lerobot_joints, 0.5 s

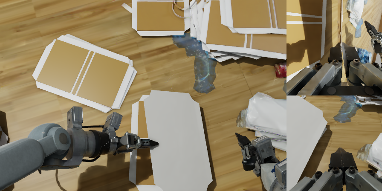R joints -98 56 20 93 25 3 -2, 333 -283 108, 78 21 -59, 25 -97 0, 0. L joints 12 -58 80 -68 -122 26 25, 349 -54 124, -6 -86 -51, -3 -51 86, 4. Camera 123 22 1209, 32 -6 -95, -19 -98 0
{"right_j1.pos": -98.0, "right_j2.pos": 56.2, "right_j3.pos": 19.7, "right_j4.pos": 93.1, "right_j5.pos": 25.2, "right_j6.pos": 3.2, "right_j7.pos": -2.2, "right_grip.pos": 0, "left_j1.pos": 12.1, "left_j2.pos": -57.6, "left_j3.pos": 79.5, "left_j4.pos": -67.5, "left_j5.pos": -121.9, "left_j6.pos": 25.8, "left_j7.pos": 25.2, "left_grip.pos": 4}

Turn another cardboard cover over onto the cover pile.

{"right_j1.pos": -98.0, "right_j2.pos": 56.2, "right_j3.pos": 19.7, "right_j4.pos": 93.1, "right_j5.pos": 25.2, "right_j6.pos": 3.2, "right_j7.pos": -2.2, "right_grip.pos": 0, "left_j1.pos": 10.0, "left_j2.pos": -57.0, "left_j3.pos": 81.7, "left_j4.pos": -69.5, "left_j5.pos": -124.0, "left_j6.pos": 25.0, "left_j7.pos": 25.5, "left_grip.pos": 0}
